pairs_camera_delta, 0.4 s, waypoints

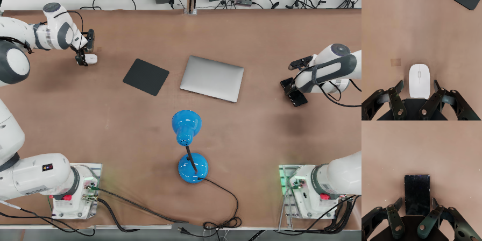R 585 -151 1121, 1 31 95, 94 -33 10, 84. L -520 -341 1201, 1 32 95, 7 94 -32, 85. Camera 1036, -2 -32 -95

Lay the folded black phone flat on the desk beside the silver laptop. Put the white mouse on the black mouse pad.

R: position x=+0 y=+1 z=-1 rotation rx=-0.2 ry=+0.4 rz=-0.1 grip=-42 | L: rotation rx=+0.0 ry=+0.1 rz=+0.0 grip=-42
